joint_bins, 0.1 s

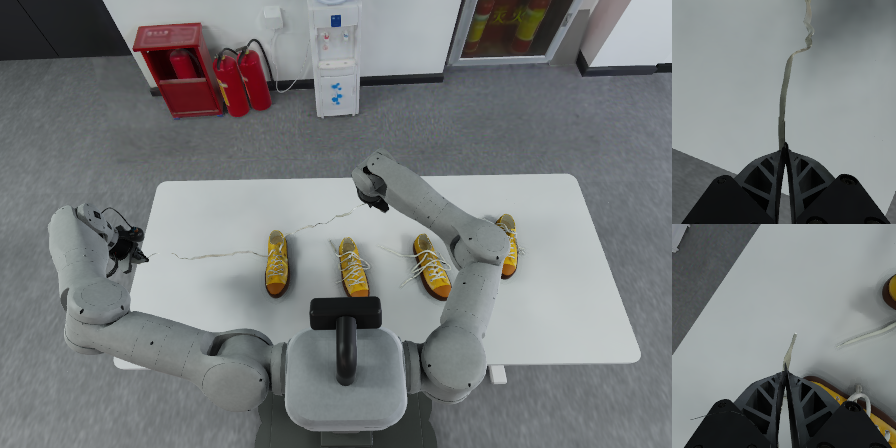R joints -8 -63 10 -79 161 -11 -85, 539 -82 208, 26 1 -97, -75 -63 -21, 3. L joints 132 22 -97 -55 -44 -12 -73, 355 586 200, 8 -18 -98, -92 -39 -1, 3. Camera -129 1 1268, 49 2 -87, -1 -100 -2

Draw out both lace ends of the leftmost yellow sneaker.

128 127 126 133 128 125 128 0 126 129 130 126 130 128 128 0
